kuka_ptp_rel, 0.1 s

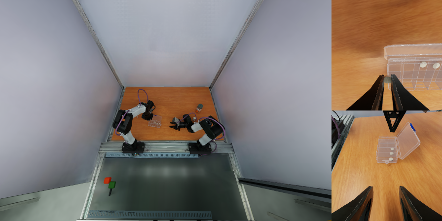R joints 32 92 16 41 -43 -25, 202 -45 60, 15 90 -42, 98 -17 -2, 36. L joints -24 99 62 -53 0 -12, 264 184 52, -1 1 -100, -21 -98 0, 10. Camera -162 6 967, 50 0 -86, 0 -100 0

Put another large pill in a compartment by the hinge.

R: GRIP(35.9)
L: PTP_REL {A1 -1.12, A2 0.57, A3 0.49, A4 -0.02, A5 -0.03, A6 -1.03}
L: GRIP(6.3)
